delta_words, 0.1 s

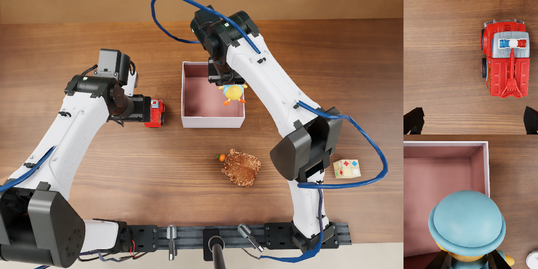R 87 614 359, 21 95 23, 98 -20 -6, 30. L -194 651 272, -2 97 24, 100 2 0, 79. Camera 780, 0 95 30, 100 0 0

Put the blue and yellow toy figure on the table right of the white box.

R right 41 up 13 near 6 tipnear 1 ccw 1 tipright 1 close 30 L left 10 up 10 near 8 tipaway 2 open 1
